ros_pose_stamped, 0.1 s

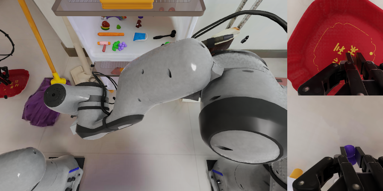R 286 285 54, 20 8 -98, -41 91 -1, 25. L 468 854 38, -22 -11 -97, -60 80 4, 15. Camera 66 3 711, 43 1 -90, 2 -100 -1
right_pose: {position: {x: 0.2861, y: 0.2852, z: 0.0541}, orientation: {x: -0.210, y: 0.972, z: 0.020, w: 0.106}}
right_gripper: {position: 0.0245}
left_pose: {position: {x: 0.4681, y: 0.8540, z: 0.0377}, orientation: {x: 0.316, y: -0.941, z: 0.018, w: 0.121}}
left_gripper: {position: 0.0155}

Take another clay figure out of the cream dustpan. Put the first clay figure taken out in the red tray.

right_pose: {position: {x: 0.2888, y: 0.3064, z: 0.0267}, orientation: {x: -0.213, y: 0.971, z: 0.022, w: 0.101}}
right_gripper: {position: 0.0002}
left_pose: {position: {x: 0.4840, y: 0.8518, z: 0.0306}, orientation: {x: 0.339, y: -0.933, z: 0.041, w: 0.118}}
left_gripper: {position: 0.0000}
